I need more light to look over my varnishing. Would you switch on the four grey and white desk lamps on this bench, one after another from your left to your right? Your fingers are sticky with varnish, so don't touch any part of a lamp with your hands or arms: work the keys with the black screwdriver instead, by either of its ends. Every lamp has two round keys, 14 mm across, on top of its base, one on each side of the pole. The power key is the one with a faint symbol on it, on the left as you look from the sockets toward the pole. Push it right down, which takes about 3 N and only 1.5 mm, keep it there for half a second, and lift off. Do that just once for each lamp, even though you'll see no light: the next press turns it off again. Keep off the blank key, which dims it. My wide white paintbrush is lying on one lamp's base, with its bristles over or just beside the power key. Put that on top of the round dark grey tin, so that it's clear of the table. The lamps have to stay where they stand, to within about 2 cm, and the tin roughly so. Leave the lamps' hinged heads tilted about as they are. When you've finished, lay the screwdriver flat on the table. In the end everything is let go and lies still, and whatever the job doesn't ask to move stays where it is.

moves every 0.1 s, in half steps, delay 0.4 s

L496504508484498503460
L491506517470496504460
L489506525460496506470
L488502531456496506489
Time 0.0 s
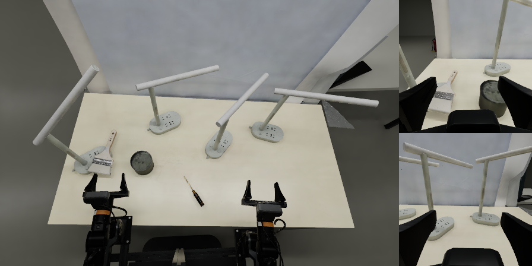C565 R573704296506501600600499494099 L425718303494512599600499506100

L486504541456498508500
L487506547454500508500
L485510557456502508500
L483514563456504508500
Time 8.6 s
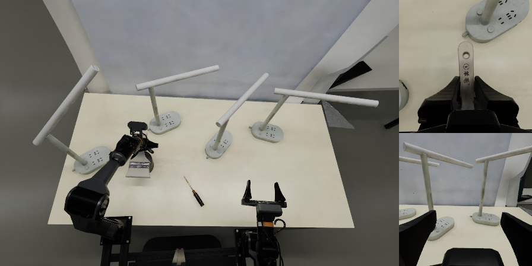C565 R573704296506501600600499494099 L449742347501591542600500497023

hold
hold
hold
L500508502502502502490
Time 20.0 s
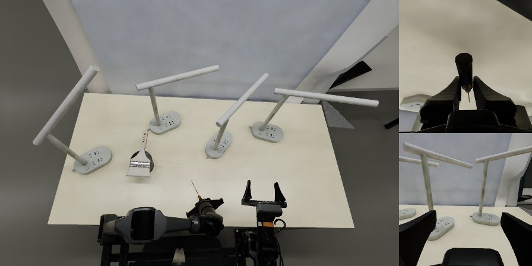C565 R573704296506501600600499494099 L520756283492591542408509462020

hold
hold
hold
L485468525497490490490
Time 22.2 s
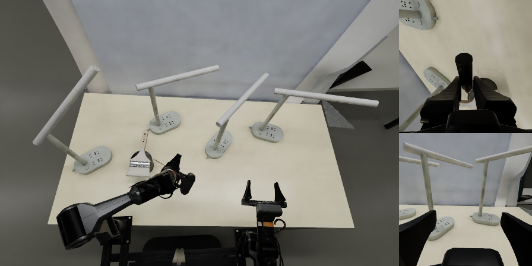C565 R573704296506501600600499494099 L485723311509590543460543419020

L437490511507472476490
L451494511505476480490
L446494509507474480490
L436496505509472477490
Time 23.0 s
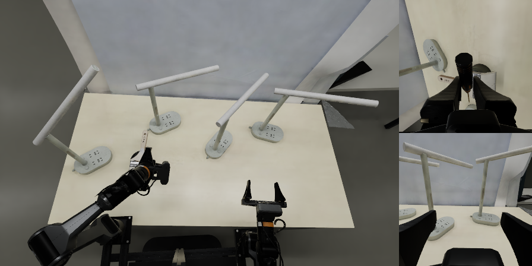C565 R573704296506501600600499494099 L464717314514585550495551414020

L438510499517464473490
L442512499517464473490
L446512501517464473490
L448512503519462473490
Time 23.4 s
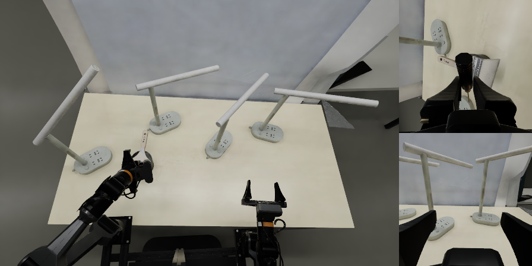C565 R573704296506501600600499494099 L451717313515579559521556420020

L450510507521462475490
L450508509521462475490
L451506511521462477490
L451504511523462477490
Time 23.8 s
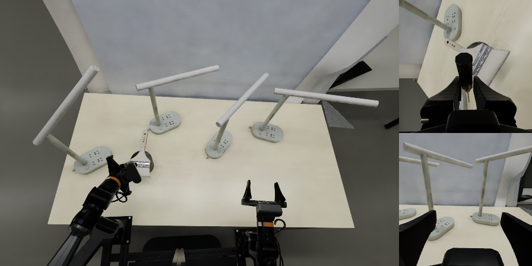C565 R573704296506501600600499494099 L440719312512572568545557431020

L451504513523462477490
L451502515523460477490
L451498515523460477490
L447494515523460477490
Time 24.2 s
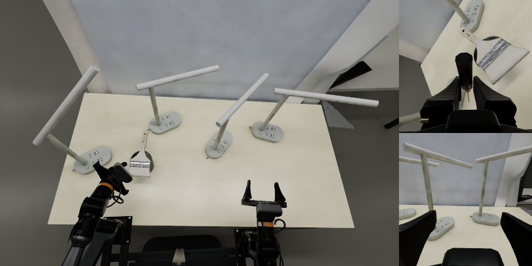C565 R573704296506501600600499494099 L432720312506564576564556447020

L445494513523462481490
L443492511523462481490
L442492509525462479490
L442490509527462479490
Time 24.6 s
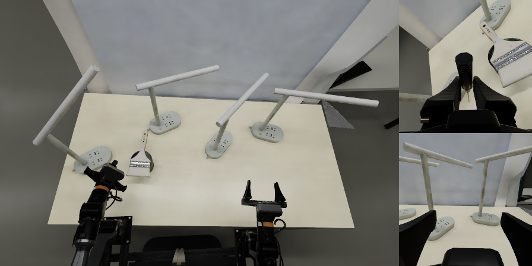C565 R573704296506501600600499494099 L423721313494555583582550473020

L440492507527462479490
L440492505525462479490
L438494503525462479490
L436496501525462481490
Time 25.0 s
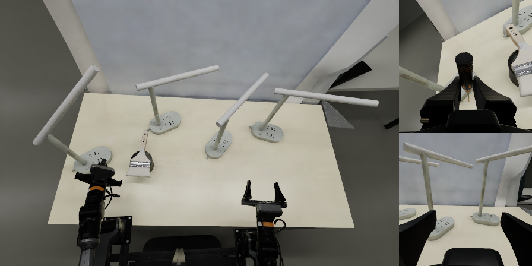C565 R573704296506501600600499494099 L414721314481548586591542497020

L434500500527462481490
L432502498527462481490
L438512497527466483490
L446518497523472485490
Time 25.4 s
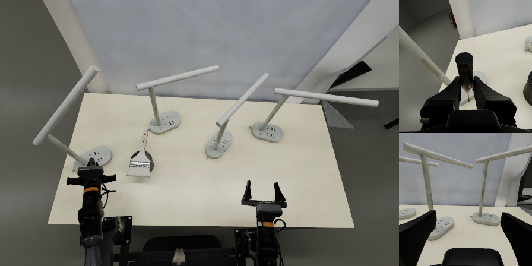C565 R573704296506501600600499494099 L405719314467539586593530521020

L456520498519478489490
L474512499514488495490
L482510509504496498490
L487510513498498498490
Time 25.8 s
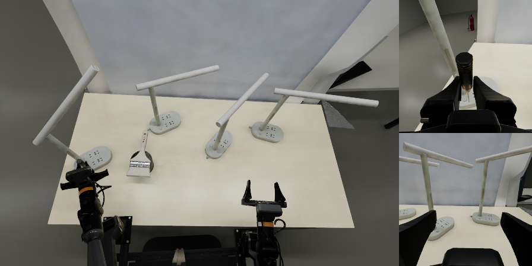C565 R573704296506501600600499494099 L395721313454533582589515544020

L489512517496500498490
L487504519498500500490
L485502519498500500490
L485500519498500500490
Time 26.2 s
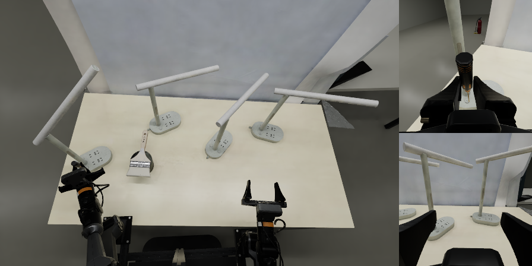C565 R573704296506501600600499494099 L390724313449531580586508551020

L487500519
L491498515
L492496508
L494492506
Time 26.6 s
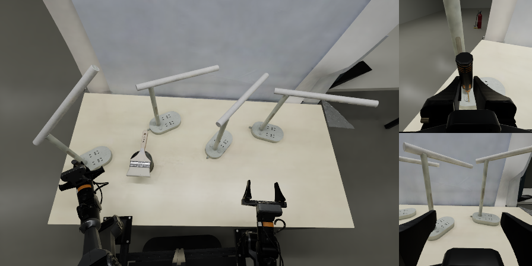C565 R573704296506501600600499494099 L389726315450536579586507551020

L494492506
L494492506
L494492506
L496494506
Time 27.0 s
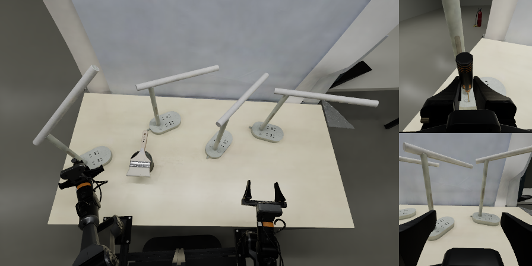C565 R573704296506501600600499494099 L388727316450537578586507551020

L498496504
hold
hold
hold
hold
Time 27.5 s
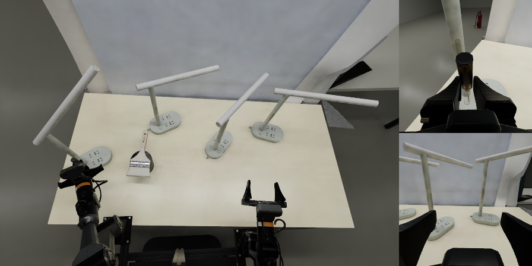C565 R573704296506501600600499494099 L388726317450536579586507551020

L494508504494500496490
L488516509492498494490
L485524511490498493490
L486528509488498493490
L490522505492498494490
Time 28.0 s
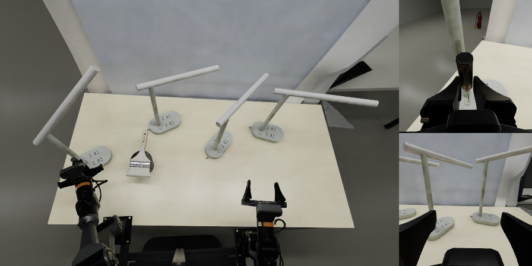C565 R573704296506501600600499494099 L388726317450535579586508551020

L496516500494500496490
L500508498
L502504498
L502504498
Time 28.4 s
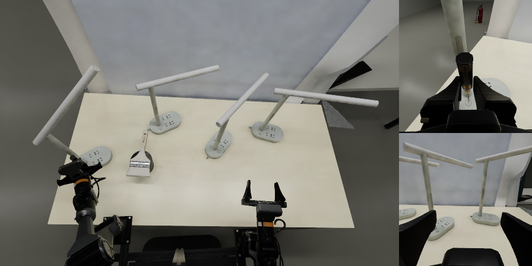C565 R573704296506501600600499494099 L385729319450541577586508551020

L500512500496500496490
L498516502494500496490
L498512502
L498510502
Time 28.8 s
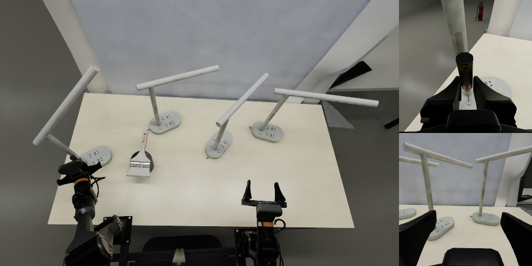C565 R573704296506501600600499494099 L385730319451542576586508551020

L500512500
L502516498494500496490
L502522498492500494490
L502526496492500494490
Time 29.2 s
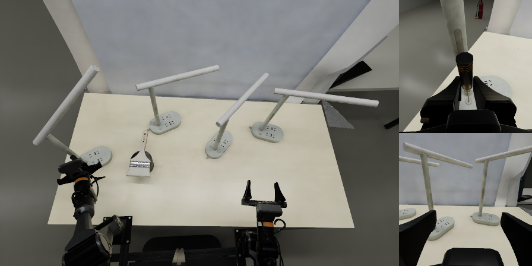C565 R573704296506501600600499494099 L385731320451544575586508551020

L504524494492500494490
L506522494494500496490
L506520492494500496490
L506520492494500496490
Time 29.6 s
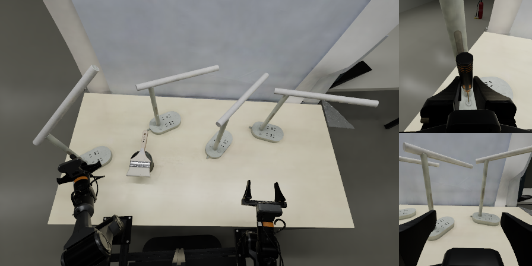C565 R573704296506501600600499494099 L384731321451544575586508551020

L504520492494498494490
L506520492494500496490
L504518492494500496490
L504516492494500496490
L506514494
L506514494
L504514494
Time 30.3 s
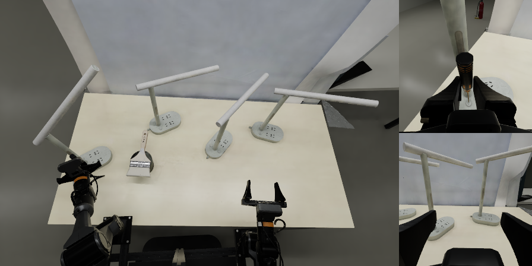C565 R573704296506501600600499494099 L384731321451544575585507551020

L504512494
L504510496
L504508496
L502506498
L502506498
L502506498
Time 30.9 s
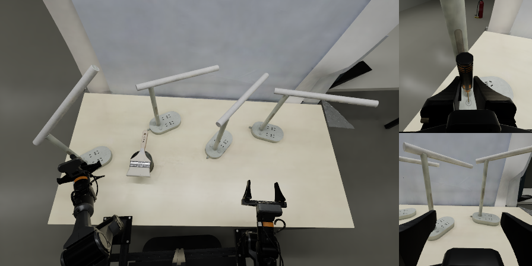C565 R573704296506501600600499494099 L384732321451545575585507551020

L502506498
L502506498
L502506498
L502504498
L500504498
L500504496
L500504498
L502504498
L502504498
L502504498
L502504498
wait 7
L513454481515500509490
L524410463529500518490
L520422469525500517490
L504430496523500515490
L489424519525500517490
L485420525527500517490
L483420525527500517490
L483420525529500516490
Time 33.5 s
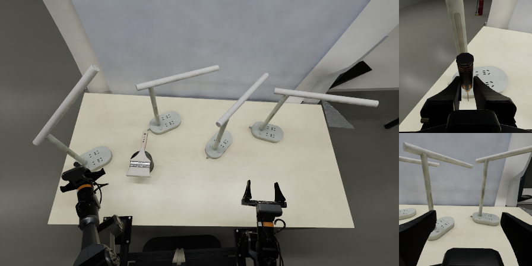C565 R573704296506501600600499494099 L389733313451546574586508551020

L514418531533510516490
L546422536537520512490
L552442529530520508490
L558458533526522503490
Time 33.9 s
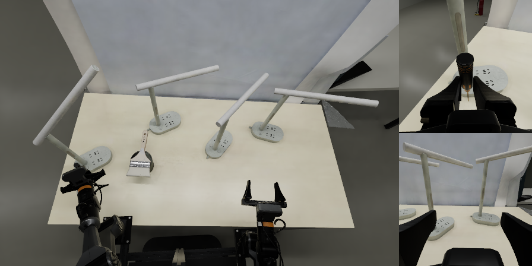C565 R573704296506501600600499494099 L389732312451545575585508551020

L562466539524524499490
L558466539522524499490
L560466541522524497490
L566466542520524495490
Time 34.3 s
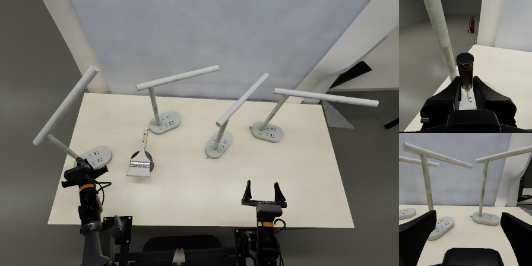C565 R573704296506501600600499494099 L395722317457531585590506544020

L569466544520524493490
L569464544518524493490
L569460544518524493490
L573460546516524493490
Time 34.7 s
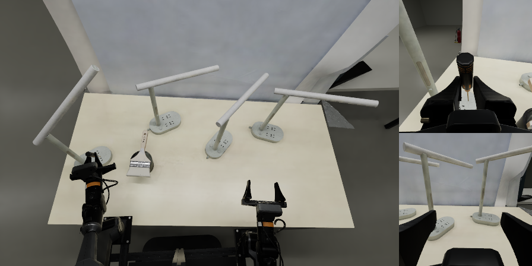C565 R573704296506501600600499494099 L406717324470522593595501530020

L550468533514514493490
L550470531512512493490
L558470533510514491490
L572466538508518492490
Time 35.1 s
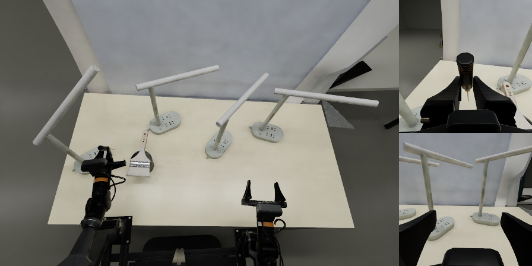C565 R573704296506501600600499494099 L417715329484518597598496517020

L550470529508512496490
L550474529506512496490
L560480533504512496490
L574474538504516496490
